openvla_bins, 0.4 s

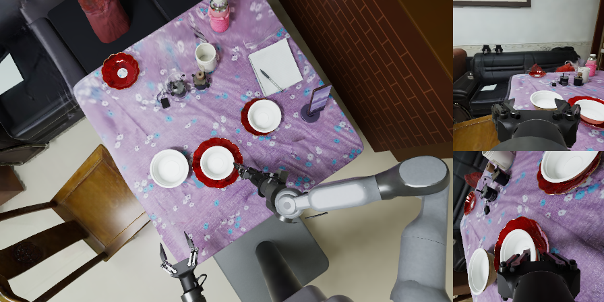R 39 52 1082, -54 -37 76, 77 15 63, 17. L -182 298 926, -42 -85 33, 90 -43 3, 89. Camera 1148, 0 -9 -100

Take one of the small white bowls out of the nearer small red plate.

192 84 112 121 129 187 51 128 128 128 128 128 128 255
